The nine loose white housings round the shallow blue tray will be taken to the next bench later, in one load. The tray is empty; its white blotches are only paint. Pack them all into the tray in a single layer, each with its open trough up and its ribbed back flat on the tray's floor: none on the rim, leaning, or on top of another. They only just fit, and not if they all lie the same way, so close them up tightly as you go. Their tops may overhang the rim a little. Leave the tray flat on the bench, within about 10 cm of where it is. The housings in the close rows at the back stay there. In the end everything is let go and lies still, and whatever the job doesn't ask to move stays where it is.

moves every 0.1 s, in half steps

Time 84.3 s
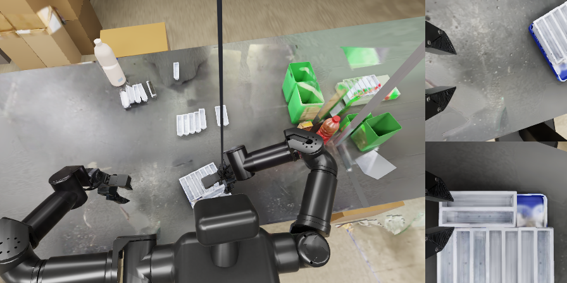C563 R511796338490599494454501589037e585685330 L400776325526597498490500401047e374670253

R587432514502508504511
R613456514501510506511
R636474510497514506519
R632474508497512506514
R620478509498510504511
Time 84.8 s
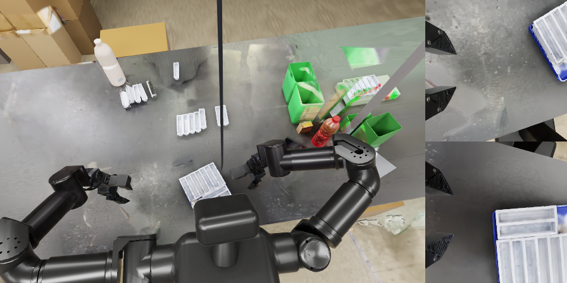C563 R540786341485599494462499592056e612676314 L400776325526597498490500401047e374670253

R604480507498508504505
R572484504500506502500e556506435
R546490504e536510455
R516494499
R504498498
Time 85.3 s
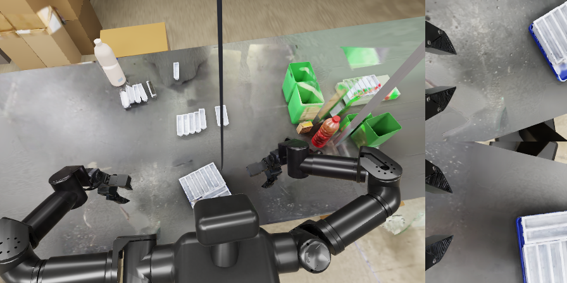C563 R554784342483598495465499594059e623677302 L400776325526597498490500401047e374670253

hold
hold
hold
hold
hold
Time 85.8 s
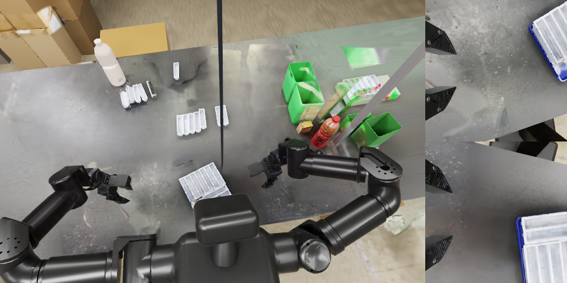C563 R554784342483598494465499594059e623677302 L400776325526597498490500401047e374670253

hold
hold
hold
hold
hold
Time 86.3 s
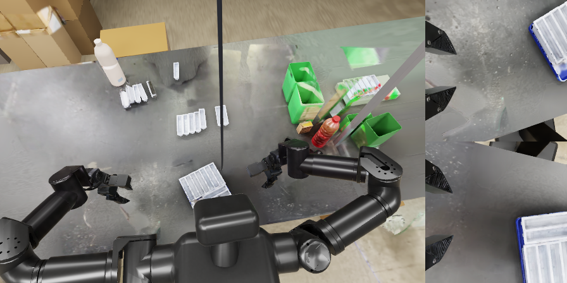C563 R554784342483598494465499594059e623677302 L400776325526597498490500401047e374670253

hold
hold
hold
hold
hold
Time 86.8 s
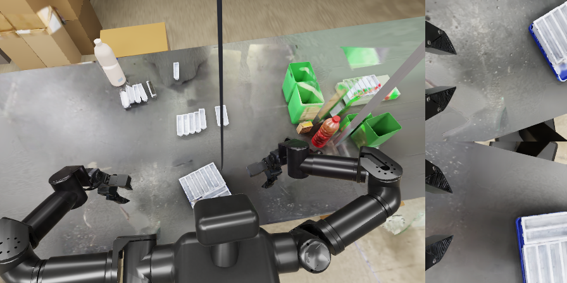C563 R554784342483598494465499594059e623677302 L400776325526597498490500401047e374670253

done
